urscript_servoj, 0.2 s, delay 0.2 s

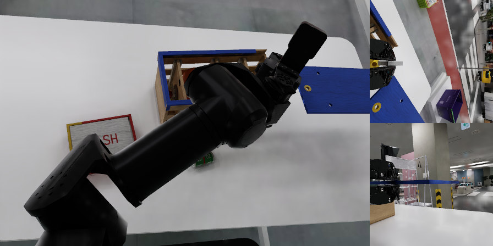R joints 16 -51 -7 -75 -130 42 30, 464 -418 144, 90 44 -1, -3 5 -100, 6. L joints -49 12 -58 -94 60 41 32, 573 -164 189, 71 -54 -46, -60 -80 0, 8. Camera 151 209 735, 43 -20 -88, -10 -98 17
servoj([0.2798, -0.8910, -0.1220, -1.3129, -2.2695, 0.7333, 0.5168]) # right
rq_move(237) # right
servoj([-0.8525, 0.2164, -1.0153, -1.6429, 1.0411, 0.7104, 0.5639]) # left
rq_move(233) # left

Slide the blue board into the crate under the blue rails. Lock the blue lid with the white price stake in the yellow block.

servoj([-0.2031, -0.8967, 0.1444, -0.8977, -2.0716, 0.8842, 0.6518]) # right
rq_move(255) # right
servoj([-0.8373, 0.1636, -1.0177, -1.6452, 1.0745, 0.6956, 0.7372]) # left
rq_move(255) # left
